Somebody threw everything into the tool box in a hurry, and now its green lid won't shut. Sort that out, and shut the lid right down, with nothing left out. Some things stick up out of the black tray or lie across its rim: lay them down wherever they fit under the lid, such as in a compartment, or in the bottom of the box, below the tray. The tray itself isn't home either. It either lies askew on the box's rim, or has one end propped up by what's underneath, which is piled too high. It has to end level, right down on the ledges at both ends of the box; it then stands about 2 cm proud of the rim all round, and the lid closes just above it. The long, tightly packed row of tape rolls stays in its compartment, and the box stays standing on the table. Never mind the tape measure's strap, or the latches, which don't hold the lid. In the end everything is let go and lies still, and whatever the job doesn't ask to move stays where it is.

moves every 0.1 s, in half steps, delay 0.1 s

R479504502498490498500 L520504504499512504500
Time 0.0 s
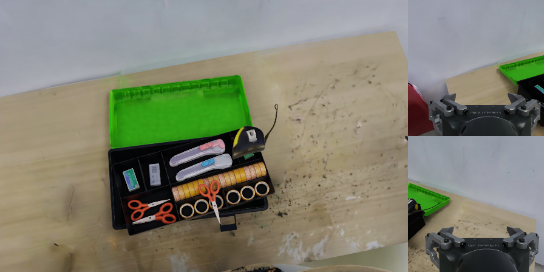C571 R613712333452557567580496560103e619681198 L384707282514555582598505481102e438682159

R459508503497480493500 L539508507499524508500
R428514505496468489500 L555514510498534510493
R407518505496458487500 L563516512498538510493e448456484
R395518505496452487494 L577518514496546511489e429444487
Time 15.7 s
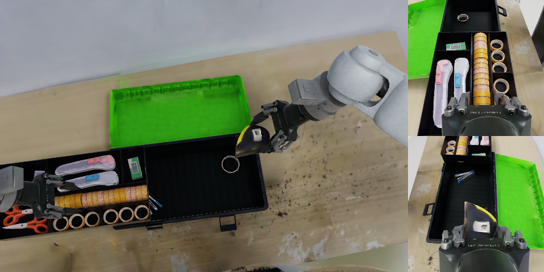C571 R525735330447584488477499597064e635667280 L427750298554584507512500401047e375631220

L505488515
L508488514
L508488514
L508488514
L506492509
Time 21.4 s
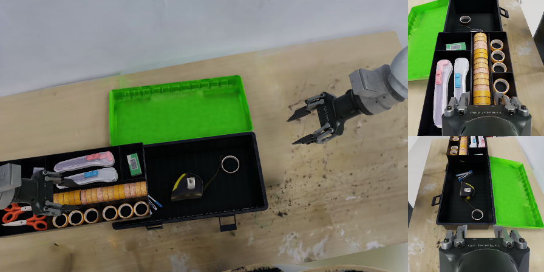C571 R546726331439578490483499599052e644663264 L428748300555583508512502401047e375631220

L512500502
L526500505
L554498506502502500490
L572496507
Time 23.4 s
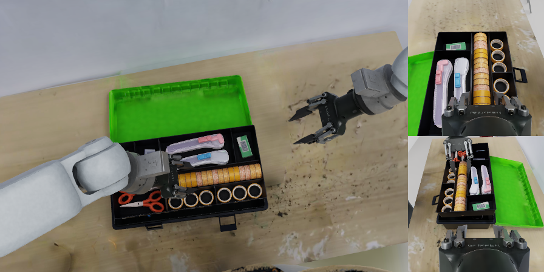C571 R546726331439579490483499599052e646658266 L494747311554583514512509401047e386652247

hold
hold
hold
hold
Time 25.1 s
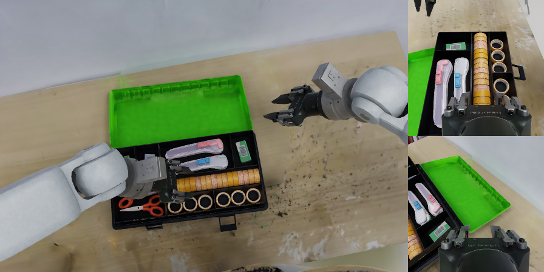C571 R536738351448581528550502587041e642659274 L493752309556582513512508401047e386653246

R471554560494568491495e435554563 L502520500491500502490e510498524
R464552561495568493494e417584552 L502518502494500501490
R461548558495566495500e404592545 L500520502494500501490
R459552557493558495494 L502518502
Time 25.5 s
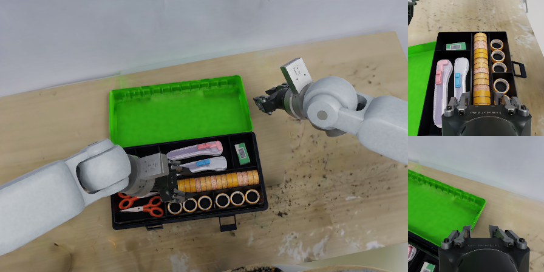C571 R533748364472585545585500552034e630667286 L493755309554583510512504401047e387654249

R462556564493556495495 L504514503496500501490
R471566556489540496500 L502510500
R479572547482524497500e420512548 L502504498
R499554538486512497500e455488545
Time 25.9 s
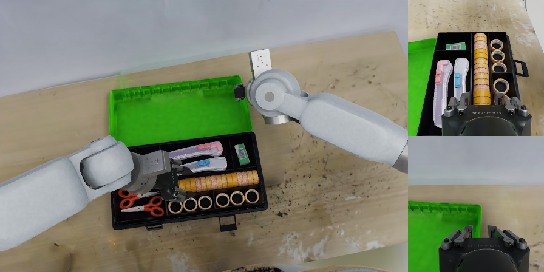C571 R526760374490589545598500521029e609681294 L493757310554584508512502401047e389655251

R503532527494502497500 L503502496e502490513
R504518509 L503502496e502490513
R498508500
hold
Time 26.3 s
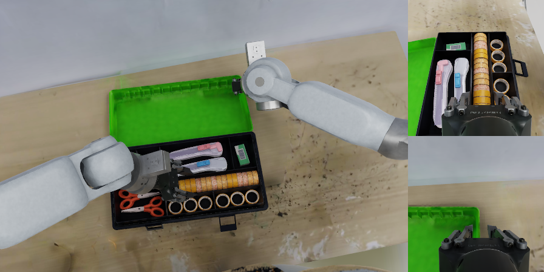C571 R526766378493591541598499518029e604679299 L493758309554584508512502401047e389654252

hold
L500502500500500500514
L500502500500500500513
L498502500500500500511
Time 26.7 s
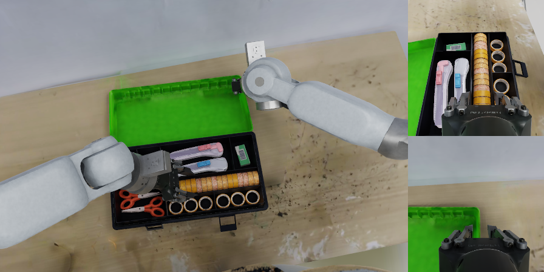C571 R526766378493591541598500518029e604679299 L494757310554584508511502401051e389654252

L495504495
L496504497
L496504499
L496502499
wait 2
L486484497
L476466496
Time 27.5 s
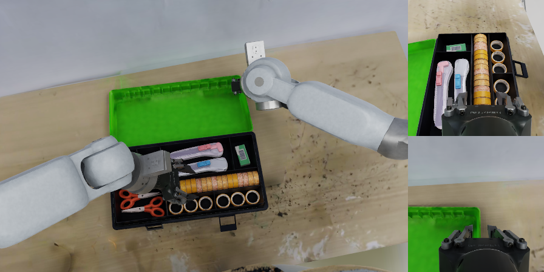C571 R526766378493591541598500518029e604679299 L493757309554584508511502401058e388653252

L467438494
Re504474521 L462418495
Re505470525 L446426515
R507496507 L438442529
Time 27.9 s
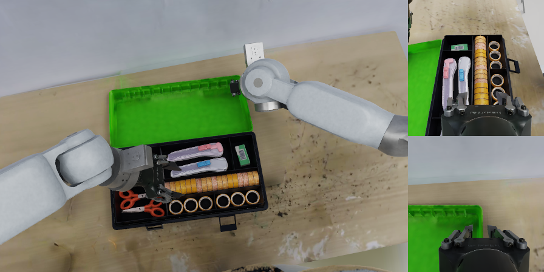C571 R525767378492591541598500518029e604678300 L485745308554584507512501401058e383645246

L415456553502500500490
L398462569502500500490
Re504474521 L386466577502498502485
Re504470523 L384466578502498502490e497498493
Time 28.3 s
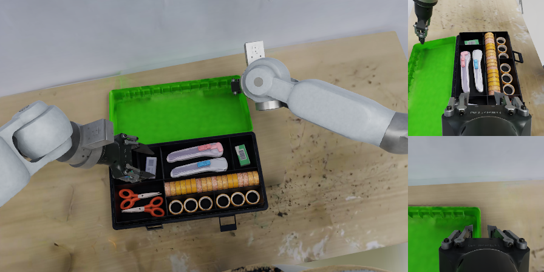C571 R526766378493591541598500518029e604676302 L467736318555584506510501401049e380639242

R504508509 L387466581502498498486e502506502
R501522508 L391468582501496496490
R498534510 L397468587501498492483
R496540511 L403464596503498486487
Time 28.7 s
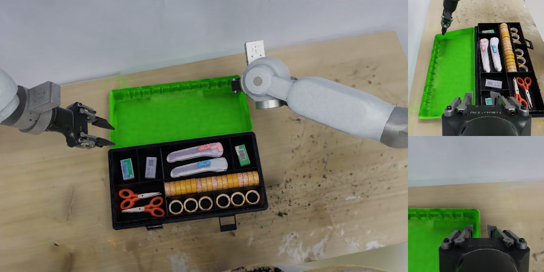C571 R526769380493591541598500518029e604674304 L446729333557582506510501400033e381638244

R498532510 L407470599503496484480
R499522506e489486516 L412470604504496480486
R499510504500502500471e495480517 L428474592502496478486
R499500504500500500471 L434480581501496482492
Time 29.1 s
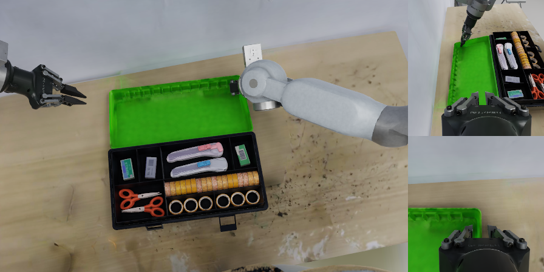C571 R526775381493591541598499518017e601674305 L429721354570571507508501400010e389640260

R500498502500500500483 L451490556502496488490
L466494541501494492495
L473504511
L480510498497502506500
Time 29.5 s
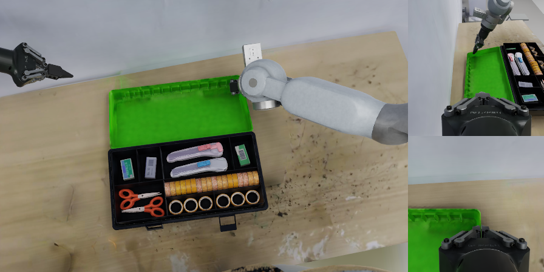C571 R526774382493591541598499518003e600674306 L424718362575565510511502401000e397639273

L492506497e498504498
L500504498e495512493
Le496512491
Le494512491
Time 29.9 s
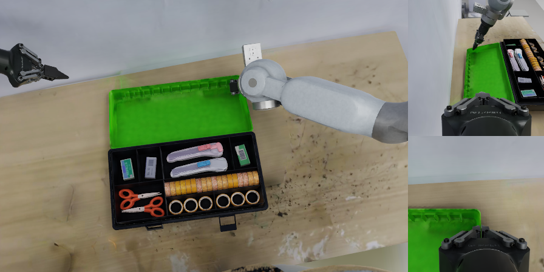C571 R526774382493591541598499518003e600673306 L422719362574567509511501401000e398636275

Le494512491
Le494512491
Le494512489
Le494512489
R497486506504500501498
R496470509508500501498
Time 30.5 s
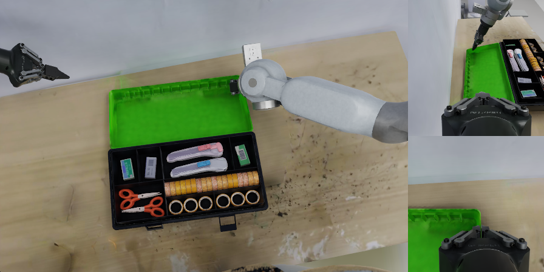C571 R526774382493591541598499518003e601672306 L423719362574567509510502401000e399636275

R495434517516500503498
R491406527524498504498
R490388519531498506498 Le497506495
R493384507537500507498 Le495506495
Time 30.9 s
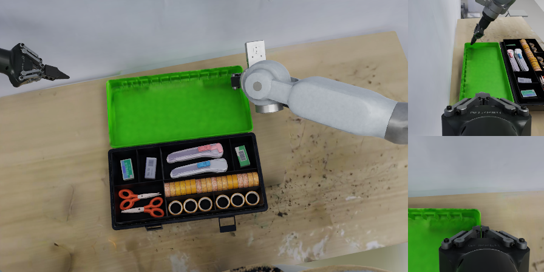C571 R526762384492585552598499518003e606670305 L422719362574567508510501401000e399635276

R496388489544498506498 Le495506493
R498392475548498507498e550514452 Le495506493
R502400456550500507498e547522444 Le495508493
R504406444549500509498 Le495508493
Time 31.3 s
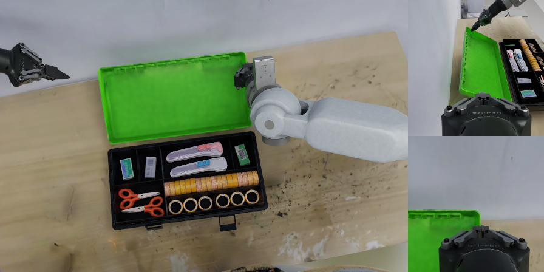C571 R526737380489559580599497517003e617670297 L422719362574567508510501400000e399635276

R506420436545498508498 Le495508493
R507432430543498508498 Le493508493
R506450436535500507498e517530450 Le493508493
R504464446528500505498e511534449 Le493508493
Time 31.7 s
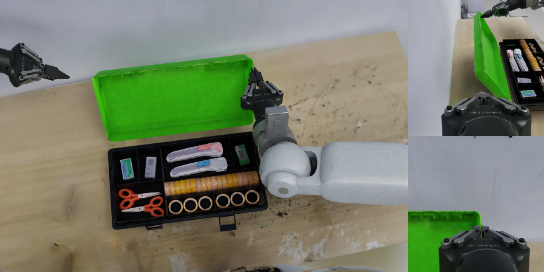C571 R528722368486530594599496516003e623674289 L422719362574567508510501400000e399635276

R501478464518500503498 Le494508491
R498486477512498502498 Le494508491
R496490489506498501498 Le494508491
R497494495e500508488 Le494508491
